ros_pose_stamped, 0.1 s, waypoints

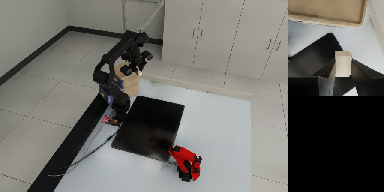R 177 -44 202, 23 -5 -97, 84 -50 23, 17. Camera -892 -420 986, 73 23 -64, 31 -95 0
pose: {position: {x: 0.1767, y: -0.0436, z: 0.2024}, orientation: {x: 0.861, y: 0.495, z: 0.087, w: 0.081}}
gripper: {position: 0.0171}

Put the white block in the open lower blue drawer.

pose: {position: {x: 0.1677, y: 0.0452, z: 0.2152}, orientation: {x: 0.643, y: 0.754, z: 0.110, w: 0.077}}
gripper: {position: 0.0097}
